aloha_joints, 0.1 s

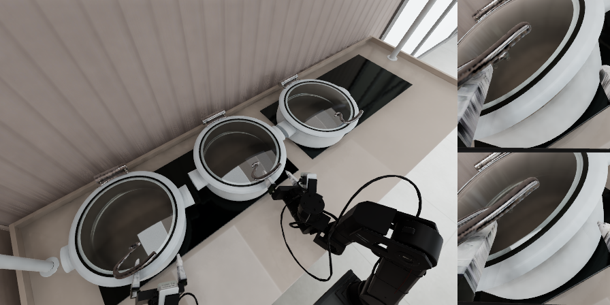R joints 15 105 -20 -81 -30 31, 411 -308 138, 95 -25 -19, -31 -84 -44, 99. L joints -35 110 -23 -84 17 27, 387 125 142, 94 -30 -16, -34 -82 -45, 98. Camera 239 2 768, 45 -30 -84, -55 -83 0
[-0.619, 1.923, -0.408, -1.470, 0.303, 0.478, 0.97, 0.266, 1.832, -0.353, -1.407, -0.525, 0.538, 0.98]

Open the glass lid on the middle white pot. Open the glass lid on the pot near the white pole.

[-0.580, 1.848, -0.471, -1.481, 0.274, 0.654, 0.98, 0.285, 1.793, -0.434, -1.396, -0.538, 0.689, 0.99]
